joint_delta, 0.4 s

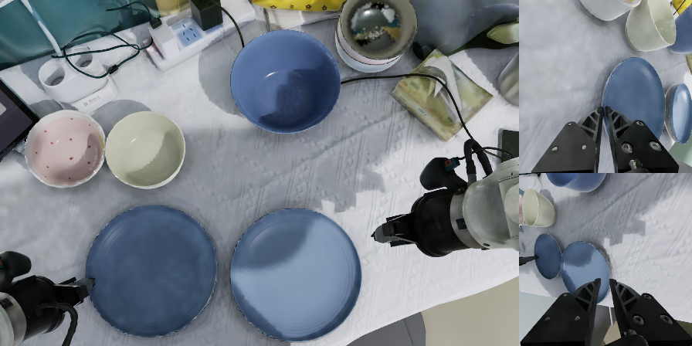R joints -85 14 45 -139 137 17 -19, 211 -180 112, 17 48 -86, -19 -84 -51, 17. L joints 92 -14 -61 -106 -98 47 -1, 312 248 35, 17 -53 -83, -14 -85 51, 3. Camera 169 25 965, 22 -9 -97, -36 -93 0

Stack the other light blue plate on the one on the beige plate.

R500500500500500500500501 L499519493486479501505497
